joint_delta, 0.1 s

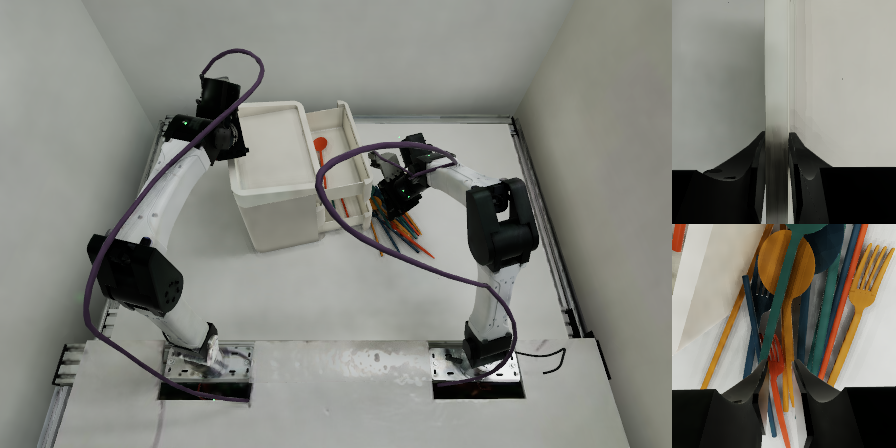R joints 18 114 80 -36 -18 -20, 382 -142 44, 19 37 -91, 66 -73 -16, 16. L joints -14 94 96 -50 -20 -20, 415 254 262, 69 18 -70, 25 -97 0, 15. Camera -175 12 950, 50 0 -87, 1 -100 0

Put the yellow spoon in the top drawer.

R497506494513499497499 L502510503495503494485
